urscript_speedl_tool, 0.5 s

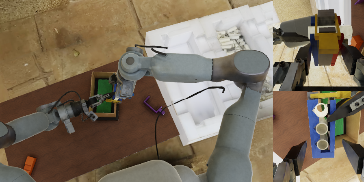R -74 1075 370, -22 97 12, -97 -23 10, 58. L -103 1112 338, 90 16 41, -22 97 11, 44. Camera 1447, 0 95 30, 100 0 0

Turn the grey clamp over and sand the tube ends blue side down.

speedl(in_tool([0.006, 0.000, 0.050, 0.00, 0.01, -0.01]), a=5) # right
rq_move(111) # right
speedl(in_tool([0.001, 0.001, 0.000, 0.00, 0.00, 0.00]), a=5) # left
rq_move(255) # left
